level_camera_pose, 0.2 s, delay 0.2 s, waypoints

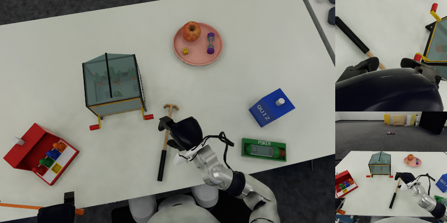R -9 663 132, -61 79 4, -53 -45 72, 39, tips -20 59 132, -22 104 125, -47 35 52. L -298 688 -90, -24 97 5, 10 -3 99, 14, tips 20 75 129, 16 92 128, 49 36 55. Camera 755, 0 95 30, 100 0 0
R498666283439579504447455572039t500500500i500500500m500500500 L426672228476597505510497599014t500500500i500500500m500500500

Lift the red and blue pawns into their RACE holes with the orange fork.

R500666277453588505431460560045t500501500i500499500 L416677233476597500496499600000
